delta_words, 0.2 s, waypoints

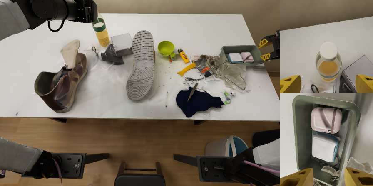R 488 427 360, -6 93 35, 17 36 -92, 32. L -198 321 457, 16 59 79, 98 -1 -20, 58. Camera 542, -1 92 39, 100 1 0

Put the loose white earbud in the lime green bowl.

R left 28 up 7 near 36 tipnear 6 ccw 8 tipright 3 open 1 L right 0 close 1
